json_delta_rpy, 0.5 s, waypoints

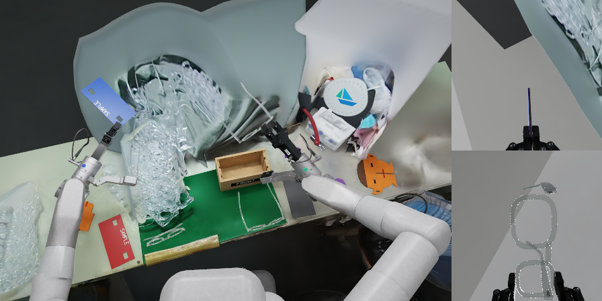R 553 -167 305, 67 62 41, -72 43 54, 46. L 633 319 224, 88 -47 3, 23 36 -90, 3. Camera 73 -12 1133, 44 -2 -90, -6 -100 -1

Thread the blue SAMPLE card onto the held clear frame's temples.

{"right": {"position": {"x": 0.0, "y": -0.1, "z": 0.0}, "grip": 0.01}, "left": {"position": {"x": 21.8, "y": -172.5, "z": 35.1}, "rotation": {"roll": 24.2, "pitch": -4.5, "yaw": -21.3}, "grip": 0.00}}
